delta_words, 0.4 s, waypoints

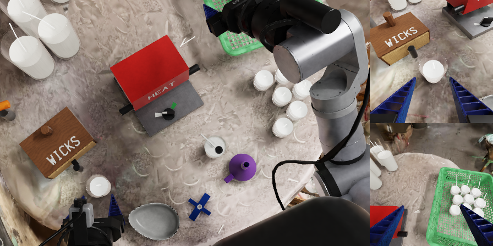R 86 790 424, -44 59 67, 83 0 55, 103. L -197 988 26, -5 61 79, 100 0 6, 63. Camera 1044, 0 98 20, 100 0 0

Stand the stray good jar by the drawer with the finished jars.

L down 21 away 22 tipaway 0 close 6
